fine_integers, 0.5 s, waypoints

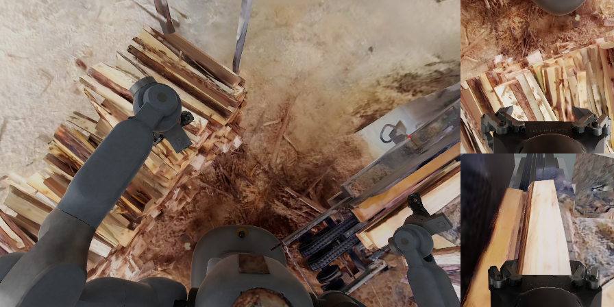R 302 -650 921, 44 -62 -65, -82 -57 0, 79. L 469 243 1130, 14 10 -98, -60 80 0, 94. Camera 220 59 1937, 23 1 -97, 4 -100 0
30228,-64961,92120,22608,-11801,10400,7851,46877,24259,113026,-9435,28191,780,9438

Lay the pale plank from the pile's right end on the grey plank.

30446,-65102,91106,22531,-11754,10549,3755,46878,24262,113028,-9439,28190,781,9502
